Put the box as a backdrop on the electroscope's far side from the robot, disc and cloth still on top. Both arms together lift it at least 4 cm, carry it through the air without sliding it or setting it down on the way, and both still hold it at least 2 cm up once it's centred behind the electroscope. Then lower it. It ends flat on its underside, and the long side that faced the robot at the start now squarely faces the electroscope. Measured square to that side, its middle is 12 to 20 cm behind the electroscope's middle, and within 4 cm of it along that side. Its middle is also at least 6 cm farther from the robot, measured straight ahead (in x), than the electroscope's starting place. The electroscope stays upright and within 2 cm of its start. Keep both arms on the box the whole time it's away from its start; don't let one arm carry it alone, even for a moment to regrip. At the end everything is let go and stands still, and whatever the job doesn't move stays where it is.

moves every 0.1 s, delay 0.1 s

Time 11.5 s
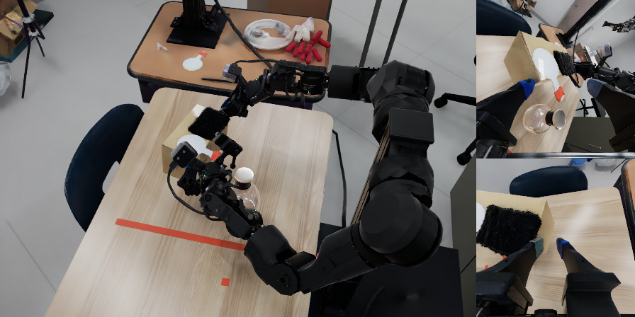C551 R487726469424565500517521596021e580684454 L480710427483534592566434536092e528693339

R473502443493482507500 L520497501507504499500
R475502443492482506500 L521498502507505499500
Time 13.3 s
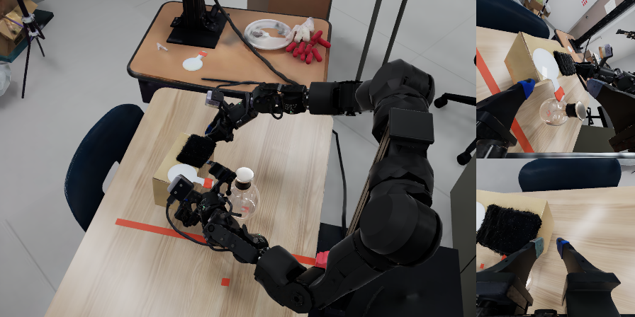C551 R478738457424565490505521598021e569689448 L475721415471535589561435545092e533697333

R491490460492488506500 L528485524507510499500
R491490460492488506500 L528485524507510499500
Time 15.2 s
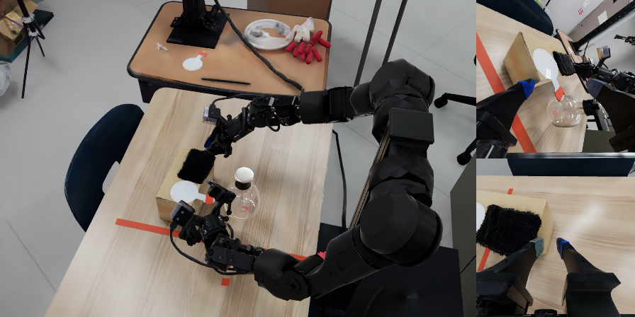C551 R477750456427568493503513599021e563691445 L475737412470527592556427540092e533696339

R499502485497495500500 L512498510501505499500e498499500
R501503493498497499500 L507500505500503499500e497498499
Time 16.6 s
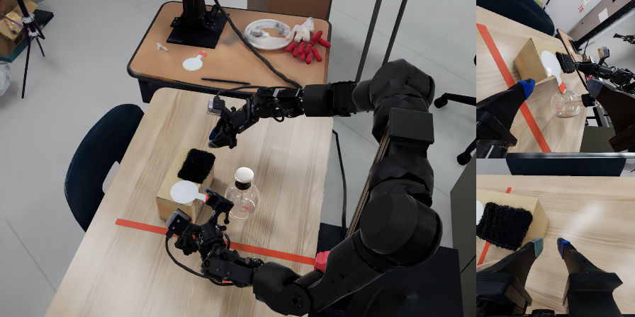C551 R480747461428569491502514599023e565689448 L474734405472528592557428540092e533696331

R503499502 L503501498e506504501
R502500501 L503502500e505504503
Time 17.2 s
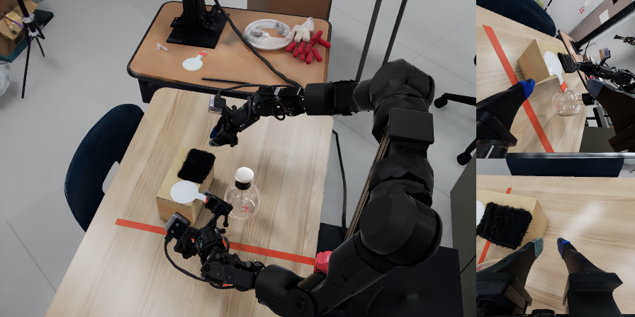C551 R481747462428569491501514599023e566689448 L474734403471529591556428541092e534697331

L502501502
hold
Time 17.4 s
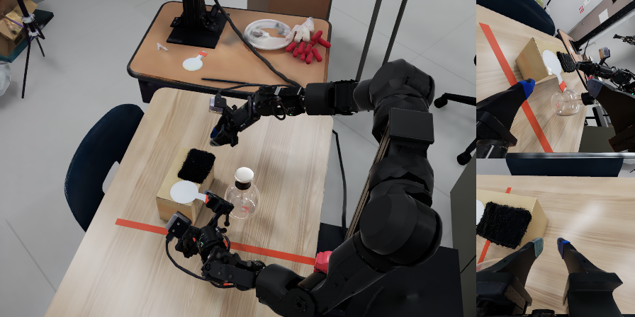C551 R481747462428569491501514599023e566688448 L474734403472528592556428540092e534697331

hold
hold
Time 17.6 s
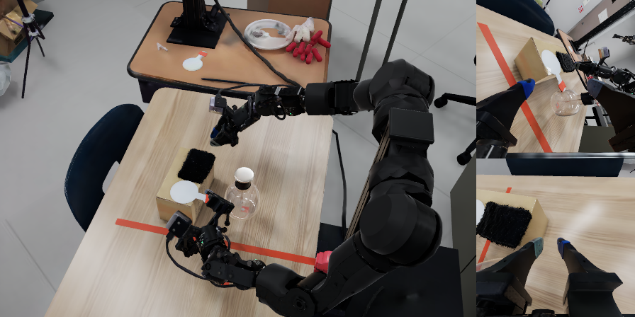C551 R481747462428569491501514599023e566688448 L474734404472528592556428540092e534697331

R508496510500500500540 L503497489
R516491521500500500540 L507494478
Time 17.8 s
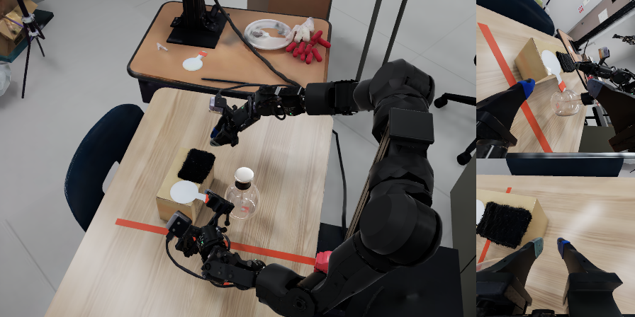C551 R482746462428568490500515599037e567688449 L475734403473528592557428539092e535697330

R523486527501501500540 L508492469
R525483524501501500535 L509493466
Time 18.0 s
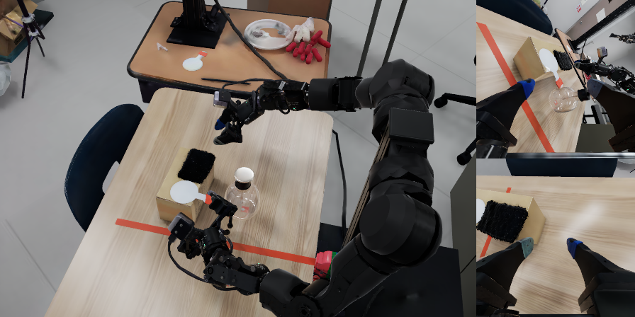C551 R485744467428568491501515599063e570687451 L477732400473528592557427538092e537697327

R522485517501500499523 L508494472
R522485513501500499509 L509494476e517501483
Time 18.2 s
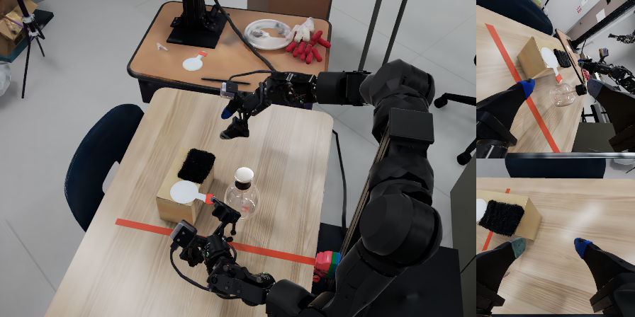C551 R489741471428568491502515599087e574685454 L478730395473528592557428539092e539697321

R522484509 L509493479e518502486
R521486509 L508493481
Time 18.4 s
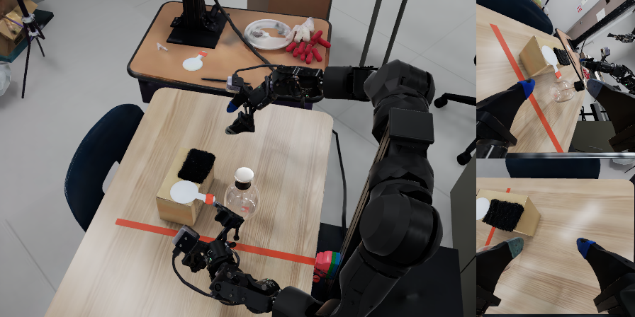C551 R493737473428568491502515599091e578683456 L480728391473528592557428539092e542697318

R518490508 L507496484
R511494505 L504497489
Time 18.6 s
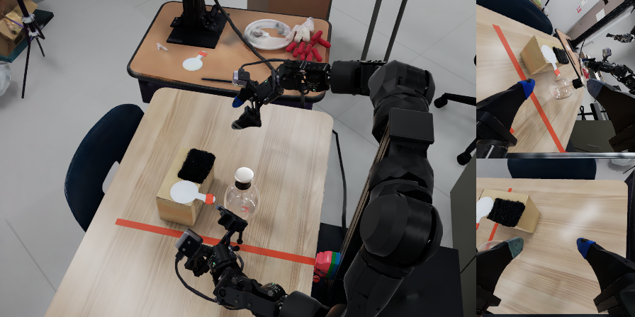C551 R497734475428568491501515599091e582681457 L482727388472528592557428539092e545697316

R509495503 L503497491
R508494502 L503497492e509502499
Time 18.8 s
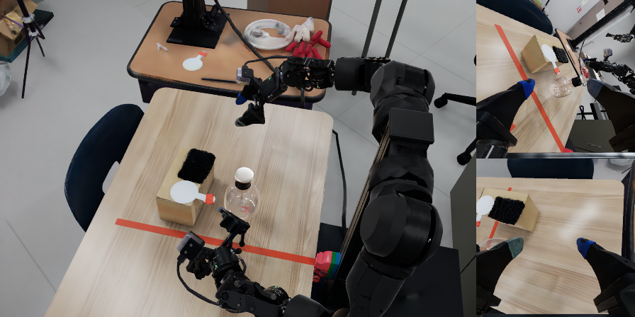C551 R499733476428569491501514599091e584679458 L483726386472528592557428539092e546697314

R508494503 L503497492e509503500
R507496503 L502497495
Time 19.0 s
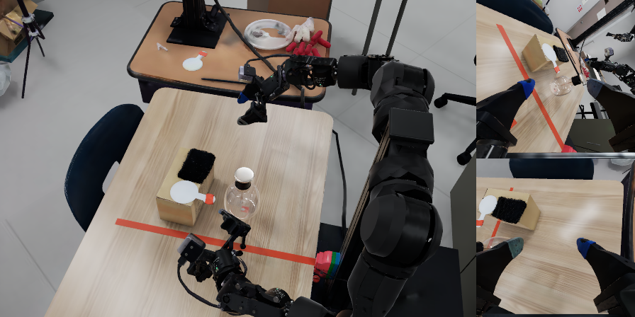C551 R500732476428568491501515599091e586678459 L483726384472529591557428540092e547697314

R506496502 L504497498
R506496503 L503497496
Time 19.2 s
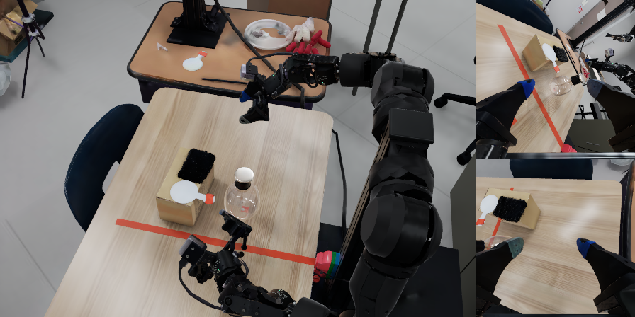C551 R502730476428569491501515599091e587676459 L484725384472529592557428540092e549698313

R506496503 L503497495
R505497502e504491504 L501499494e506502501
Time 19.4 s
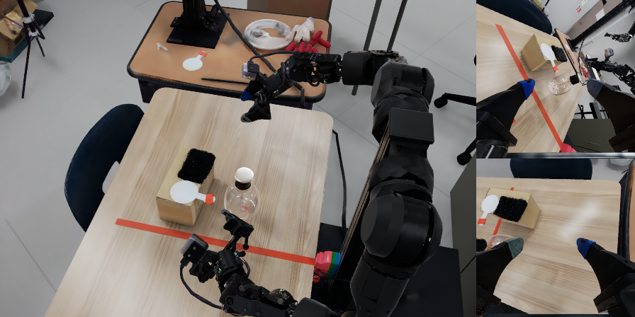C551 R503730476428569491501515599091e588676460 L485725384472528592557428539092e549698313

R503498502e502493504 L500499496e505503503
R502501501
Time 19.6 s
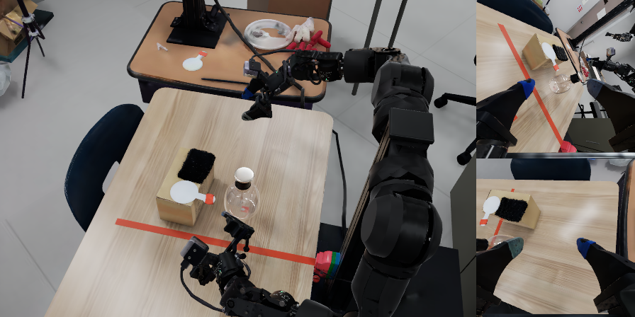C551 R503729477428568491501515599091e589674460 L485725382472529591556428540092e550698313

R501502500 L501499502
hold
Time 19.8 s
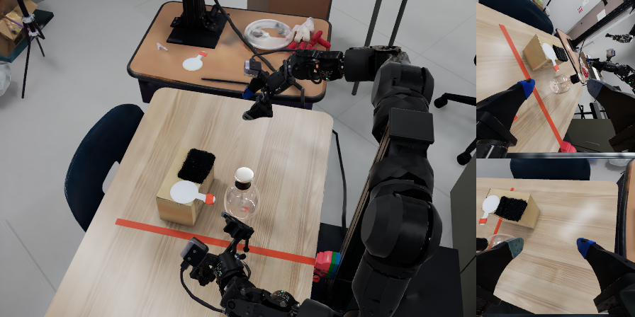C551 R504729477428569491501514599091e589674460 L485725382472529591556428540092e551698313

hold
hold
hold
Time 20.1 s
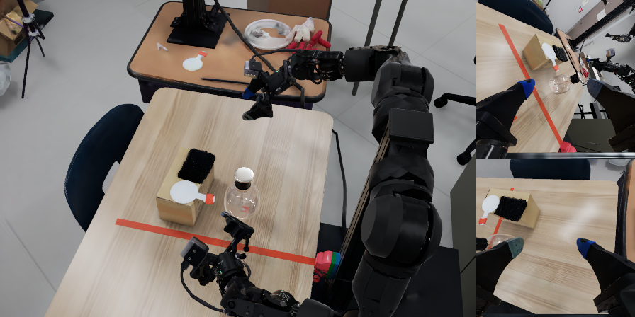C551 R504729477428569491501514599091e589674460 L485725382472529591556428540092e551698314

hold
hold
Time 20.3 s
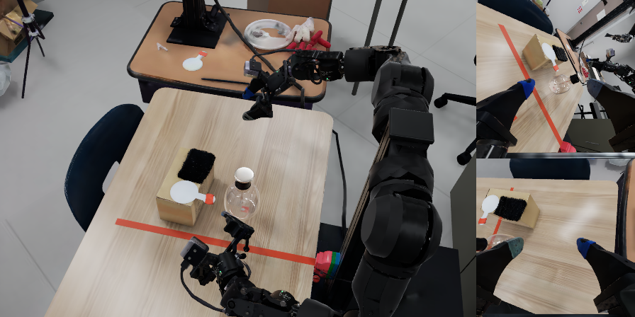C551 R504729477428569491502514599091e589674460 L485725382472529591556428540092e551698314

hold
hold
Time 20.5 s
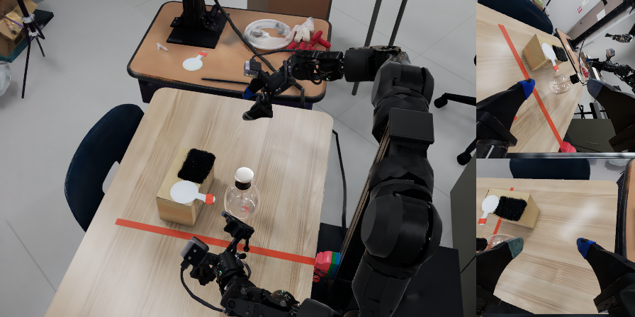C551 R504729477428569491502514599091e589674460 L485725382472529591556428540092e551698314

hold
hold
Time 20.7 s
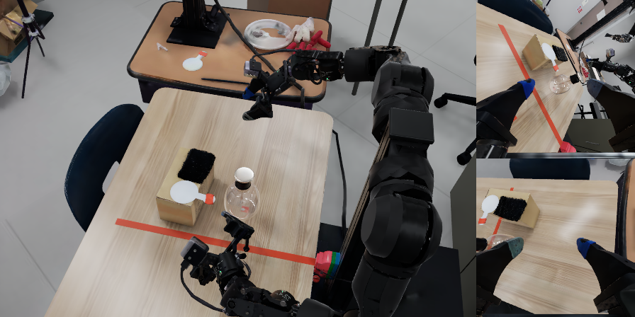C551 R504729477428569491502514599091e589674460 L485725382472529591556428540092e551698314

hold
hold
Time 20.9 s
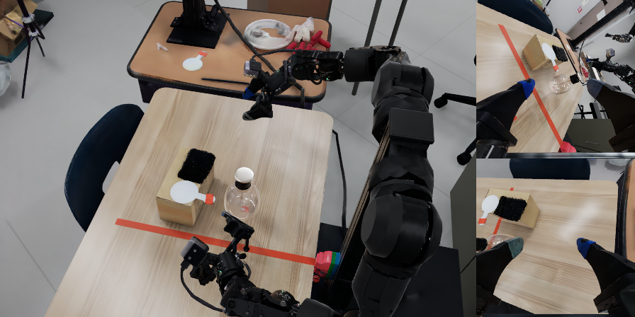C551 R504729477428569491502514599091e589674460 L485725382472529591556428540092e551698314

hold
hold
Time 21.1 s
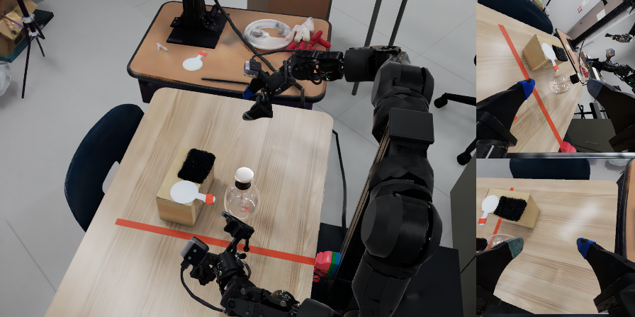C551 R504729477428569491502514599091e589674460 L485725382472529591556428540092e551698314

done
